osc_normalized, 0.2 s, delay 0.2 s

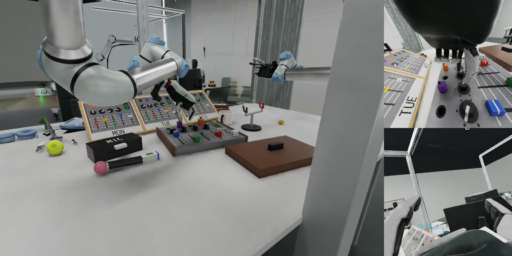R 771 -800 395, 59 71 37, 80 -53 -27, 94, tips 37 78 213, 34 190 206, 11 102 144, -14 105 142, -31 108 141. L 527 -10 105, 0 0 -100, 3 -100 0, 44, tips -31 94 213, -33 150 214, -14 98 148, 10 103 143, 26 109 141. Camera -361 557 398, 78 -54 -31, -57 -82 0

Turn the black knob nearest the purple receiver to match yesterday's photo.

[0.000, 0.000, 0.000, 0.000, 0.000, 0.000, -1.00, 0.000, 0.000, 0.000, 0.000, 0.000, 0.000, 0.000, 0.000, 0.000, 0.000, 0.000, 0.000, 0.000, 0.000, 0.000, -0.003, -0.002, -0.011, 0.003, 0.004, -0.005, -0.08, 0.000, 0.000, 0.000, 0.000, 0.000, 0.000, 0.000, 0.000, 0.000, 0.000, 0.000, 0.000, 0.000, 0.000, 0.000]
